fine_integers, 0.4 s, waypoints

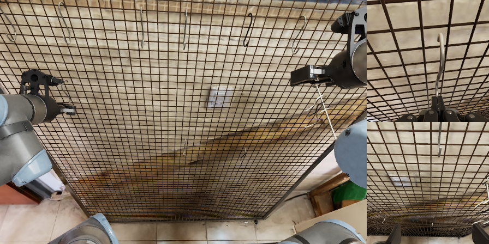R 376 -357 1542, 53 2 -85, 1 -100 -2, 87. L 469 301 1322, 63 -11 -77, -16 -99 0, 4. Camera -7 -9 1943, 56 -8 -83, -5 -100 6
37555,-35657,154238,-30007,-133,-8557,8705,46888,30130,132171,28892,-2396,10533,406

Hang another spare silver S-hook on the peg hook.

37557,-35655,154239,-30007,-133,-8557,8704,44040,29584,134714,27950,-3530,11239,0
